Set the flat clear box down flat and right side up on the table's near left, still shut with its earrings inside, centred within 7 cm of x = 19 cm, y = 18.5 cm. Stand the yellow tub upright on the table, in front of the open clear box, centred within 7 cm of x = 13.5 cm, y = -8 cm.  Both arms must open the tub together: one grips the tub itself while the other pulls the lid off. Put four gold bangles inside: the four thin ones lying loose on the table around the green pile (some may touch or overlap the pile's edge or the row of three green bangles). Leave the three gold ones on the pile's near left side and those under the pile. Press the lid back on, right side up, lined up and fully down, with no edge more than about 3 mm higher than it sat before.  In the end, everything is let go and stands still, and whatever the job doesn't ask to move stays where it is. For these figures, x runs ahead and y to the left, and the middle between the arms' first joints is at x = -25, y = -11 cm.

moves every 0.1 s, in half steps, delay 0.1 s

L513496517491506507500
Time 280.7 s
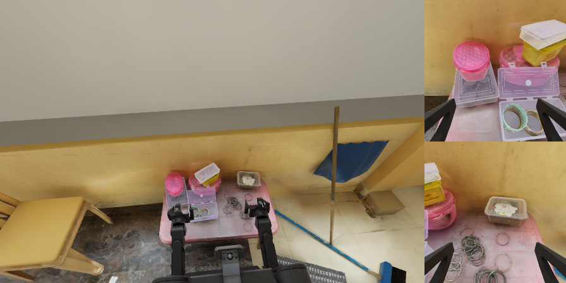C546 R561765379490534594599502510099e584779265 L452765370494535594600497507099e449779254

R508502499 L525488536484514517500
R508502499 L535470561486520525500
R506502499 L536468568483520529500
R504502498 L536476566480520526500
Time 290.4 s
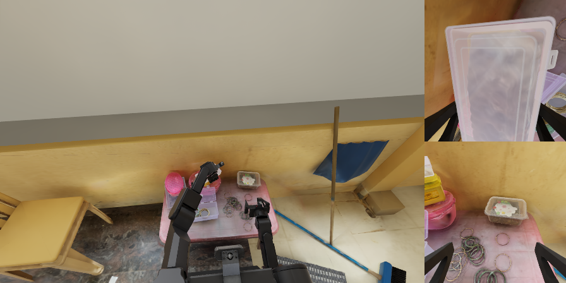C546 R561765379490534594599502510099e584779265 L490761423484591538553541426084e452723340

L438512450500508498490
L431530446498506500490
L439524442498510500490
L465510463500508500490e446512473
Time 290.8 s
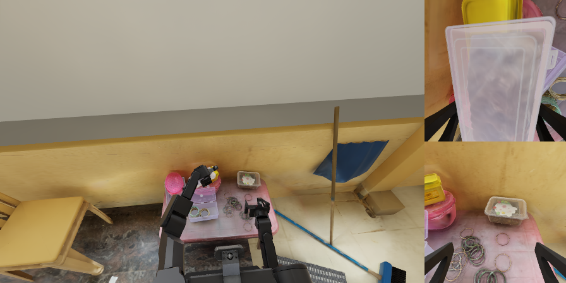C546 R561765379490534594599502510099e584779265 L479761415487591538549540423084e441729334

L463506465500506500490e442504475
L450512455497510506490
L441514446500510504490
L454526456498506504490
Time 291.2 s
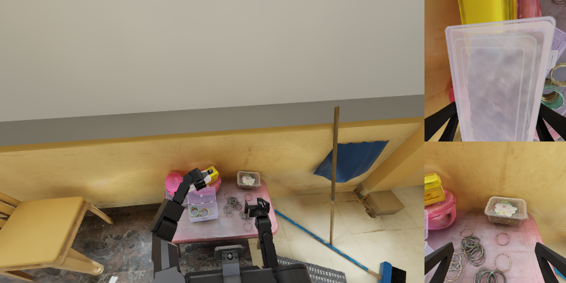C546 R561765379490534594599502510099e584779265 L471760409490591540546540420084e430730329

L458528454496506502490e441494467
L456516452496508500490e431480466
L430512448499510510490
L447510463498506504490
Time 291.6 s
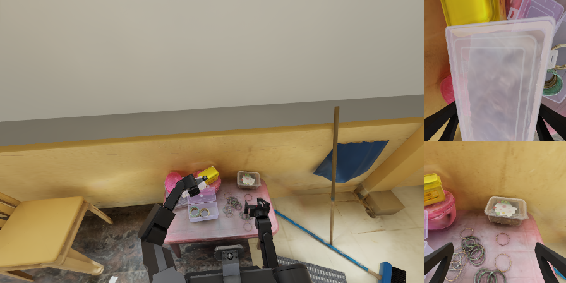C546 R561765379490534594599502510099e584779265 L462762400492592539541539418084e418730322

L462518456498508502490
L463524446496510500490e441476459
L445524437496510502490e426464449
L432518454497504512490
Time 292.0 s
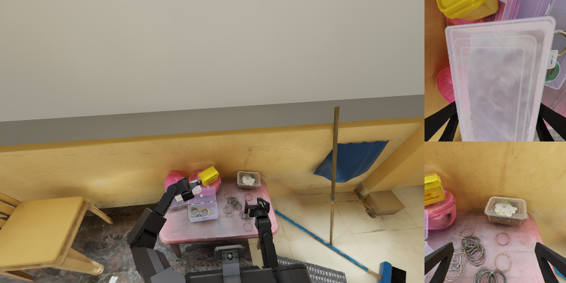C546 R561765379490534594599502510099e584779265 L455763392496592539537538415084e408728314

L454514458498506504490
L472524449496512500490
L456532436494512501490e451476445
L447532447494504501490e454472452
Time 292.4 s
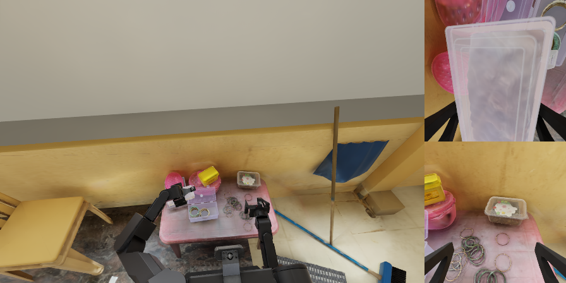C546 R561765379490534594599502510099e584779265 L446764385496592540532539414084e399723306

L452538450495508506490
L468544451496512502490
L461558438494514503490
L456552448493506505490
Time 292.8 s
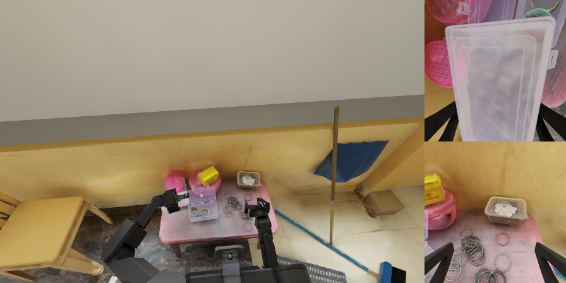C546 R561765379490534594599502510099e584779265 L438768377500592540526539412084e391719298

L464556455493506505490
L480566458496512504490
L481582446492514503490
L476566452491508505490
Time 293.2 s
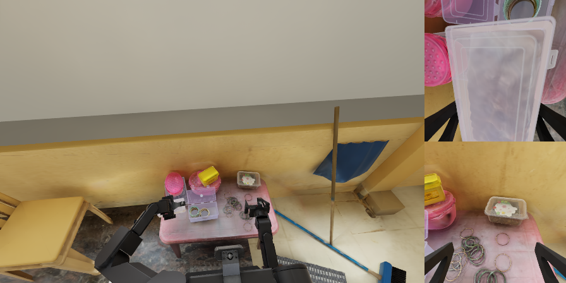C546 R561765379490534594599502510099e584779265 L433777371502592540520539410084e388719291

L478564458492506503490
L483572460496510504490
L483590448492510503490
L482574452488506505490
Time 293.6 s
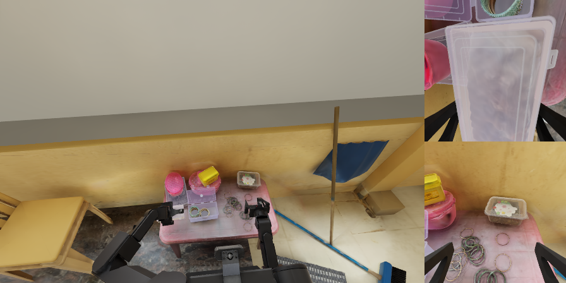C546 R561765379490534594599502510099e584779265 L432787365504592540513539409084e387721287

L483570466491504505490
L488576477496504504490
L491582469492502503490
L503594468490502503490
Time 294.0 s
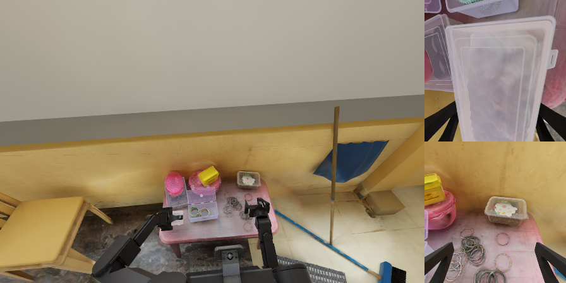C546 R561765379490534594599502510099e584779265 L429797362504592539508538408084e388723286

L512590483494500501490
L511582487494500501490
L503574484492500501490
L497560490494498503490
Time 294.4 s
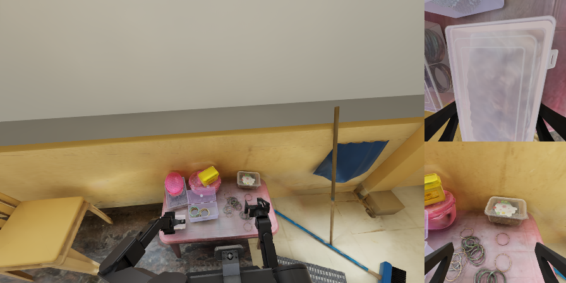C546 R561765379490534594599502510099e584779265 L432809361505592538508537407084e391729288

L492554495494498503490
L499542488494500501490
L495530484494500503490
L493520485496500504518
